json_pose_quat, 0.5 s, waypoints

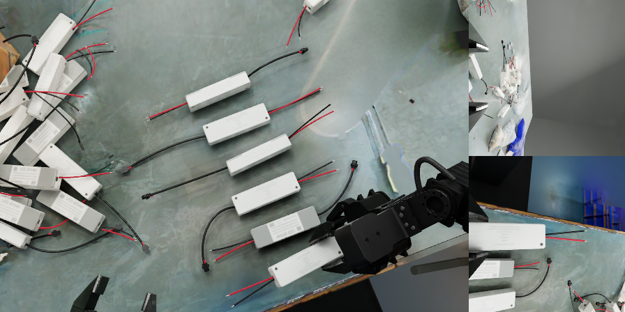R 217 -100 105, -5 62 -78, 100 9 2, 31. L 255 156 236, 76 -64 -1, -64 -76 13, 55. Camera 221 35 975, 19 -7 -98, -35 -94 0
{"right": {"position": [0.217, -0.100, 0.105], "rotation": [0.239, -0.633, -0.700, -0.228], "gripper": 0.031}, "left": {"position": [0.255, 0.156, 0.236], "rotation": [0.284, 0.680, -0.200, 0.646], "gripper": 0.055}}

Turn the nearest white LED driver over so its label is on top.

{"right": {"position": [0.238, -0.071, 0.252], "rotation": [0.417, -0.551, -0.591, -0.415], "gripper": 0.000}, "left": {"position": [0.259, 0.088, 0.289], "rotation": [0.465, 0.534, -0.305, 0.637]}}
